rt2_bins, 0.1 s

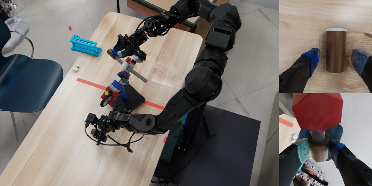R 392 1 278, 64 53 -55, 37 42 83, 25. L 381 251 20, 49 4 -87, 10 -99 1, 42. Camera -20 739 1240, 21 -52 -83, -93 -38 0

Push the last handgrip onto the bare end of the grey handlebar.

0 128 128 128 128 128 128 255 128 128 126 128 128 128 137
